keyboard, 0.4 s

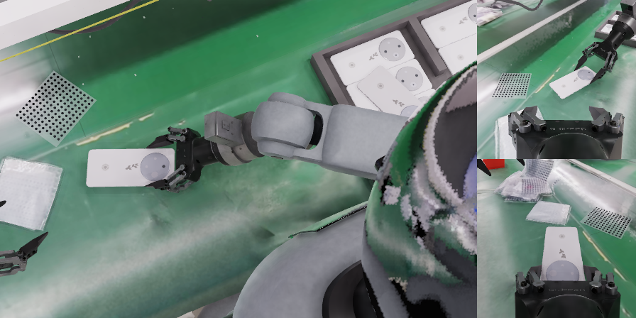R -164 965 303, -79 61 -1, -2 -1 100, 71. L -339 861 185, 45 62 65, 82 0 -57, 88. Camera 1012, 0 95 31, 100 0 0

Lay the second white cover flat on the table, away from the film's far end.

R> d21 f5 s93 q5 x11
